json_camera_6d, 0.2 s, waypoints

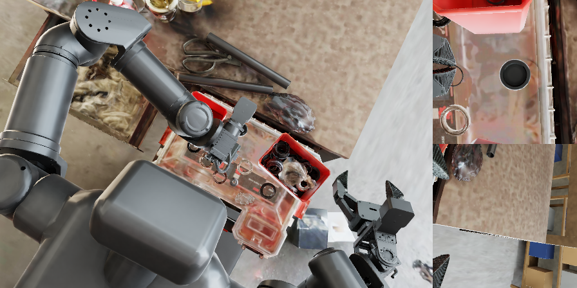R 365 67 878, 21 -70 69, 97 24 -5, 95. L 14 30 1046, -1 14 99, 85 53 -7, 3. Camera 1061, 0 -14 -99
{"right": {"position": [0.365, 0.067, 0.878], "rotation": [0.135, -0.676, -0.724, 0.969, 0.244, -0.048], "gripper": 0.095}, "left": {"position": [0.014, 0.030, 1.046], "rotation": [0.531, -0.838, 0.123, 0.847, 0.527, -0.070], "gripper": 0.003}}

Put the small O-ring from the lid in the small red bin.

{"right": {"position": [0.365, 0.067, 0.878], "rotation": [0.135, -0.676, -0.724, 0.969, 0.244, -0.048], "gripper": 0.095}, "left": {"position": [0.013, 0.028, 1.032], "rotation": [0.531, -0.838, 0.125, 0.847, 0.526, -0.068], "gripper": 0.000}}
